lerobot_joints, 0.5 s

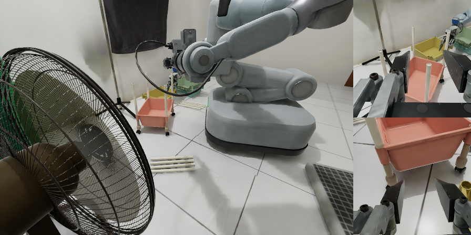R joints -44 34 -22 62 37 27 -63, 381 -248 175, 13 85 -51, 99 -17 -2, 39. L joints 149 -40 -95 -108 -69 -18 75, 240 338 529, 49 -85 -19, -86 -50 1, 40. Camera 76 1033 657, 16 -85 -50, -98 -19 0
{"right_j1.pos": -43.5, "right_j2.pos": 34.4, "right_j3.pos": -21.8, "right_j4.pos": 62.3, "right_j5.pos": 36.7, "right_j6.pos": 27.1, "right_j7.pos": -62.7, "right_grip.pos": 38, "left_j1.pos": 149.4, "left_j2.pos": -39.6, "left_j3.pos": -95.4, "left_j4.pos": -108.3, "left_j5.pos": -68.8, "left_j6.pos": -18.5, "left_j7.pos": 75.0, "left_grip.pos": 39}

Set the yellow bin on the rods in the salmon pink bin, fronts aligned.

{"right_j1.pos": -47.1, "right_j2.pos": 28.5, "right_j3.pos": -20.9, "right_j4.pos": 68.0, "right_j5.pos": 22.9, "right_j6.pos": 15.5, "right_j7.pos": -40.7, "right_grip.pos": 40, "left_j1.pos": 149.4, "left_j2.pos": -39.6, "left_j3.pos": -95.4, "left_j4.pos": -108.3, "left_j5.pos": -68.8, "left_j6.pos": -18.5, "left_j7.pos": 75.0, "left_grip.pos": 40}
